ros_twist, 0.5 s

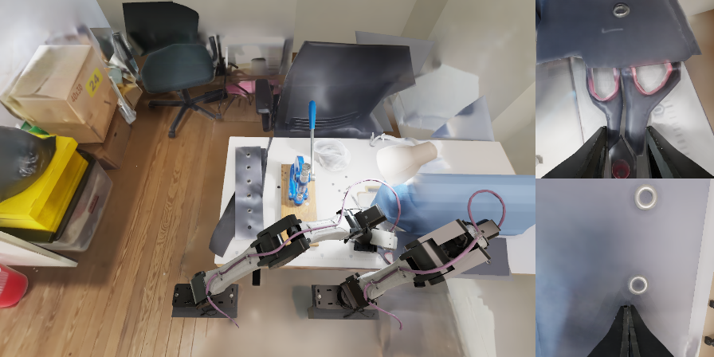R 139 -588 19, 1 -27 -96, -100 0 -1, 0. L 170 -354 12, -17 -61 -77, -96 27 -1, 32. Camera -93 18 984, 48 1 -88, 1 -100 -1

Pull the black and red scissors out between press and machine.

right_twist: {linear: {x: 0.002, y: 0.001, z: 0.008}, angular: {x: 0.02, y: -0.01, z: 0.00}}
right_gripper: {position: 0.000}
left_twist: {linear: {x: 0.006, y: 0.060, z: 0.082}, angular: {x: 0.00, y: -0.01, z: 0.00}}
left_gripper: {position: 0.000}
